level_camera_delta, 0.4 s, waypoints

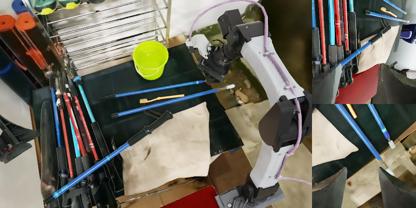R 193 726 450, -42 90 12, 37 5 93, 51. L -357 655 195, 41 64 64, 64 -71 30, 64. Camera 886, 0 91 42, 100 0 0

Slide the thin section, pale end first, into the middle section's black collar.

R462536544505464507491 L523515542511501465497
